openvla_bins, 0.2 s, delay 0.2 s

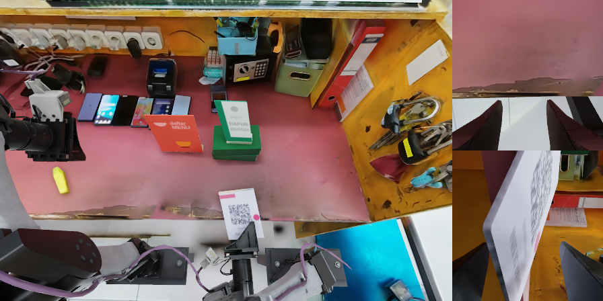R 76 250 647, -6 -86 51, 0 -51 -86, 56. L -388 12 510, 0 4 100, 100 1 0, 34. Camera 694, 1 -45 -89

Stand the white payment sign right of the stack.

128 128 128 128 128 128 47 128 128 128 128 128 128 102
